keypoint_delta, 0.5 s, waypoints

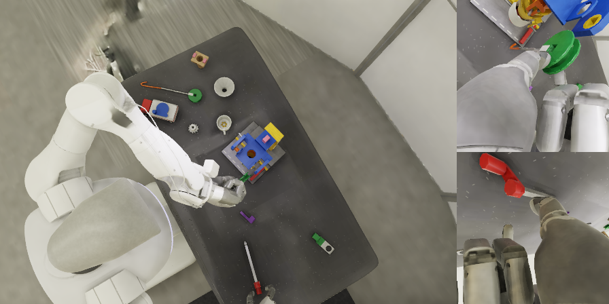R 109 1215 -319, -8 97 25, -97 -1 -26, 40, tips -51 -73 197, -48 -121 196, -23 -77 97, -4 -81 91, 15 -88 82. L 32 1050 63, 56 64 53, 68 2 -73, 14, tips -41 86 194, -40 108 193, -21 75 100, -1 76 94, 18 83 84. Camera 1322, 0 99 16, 100 0 0

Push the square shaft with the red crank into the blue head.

R498504496498502495507503495 L500500500490500510510500489i500500500
